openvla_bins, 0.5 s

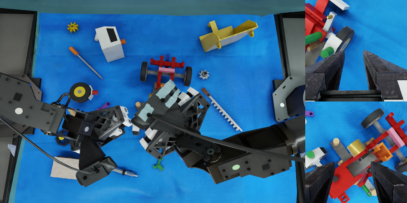R 15 16 482, -39 -38 84, 68 -73 -1, 44. L -91 87 548, 42 28 86, -83 49 24, 23. Camera 657, 1 -23 -97

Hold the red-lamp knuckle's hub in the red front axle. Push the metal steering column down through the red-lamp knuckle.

92 103 141 94 139 69 238 120 139 129 156 144 191 141
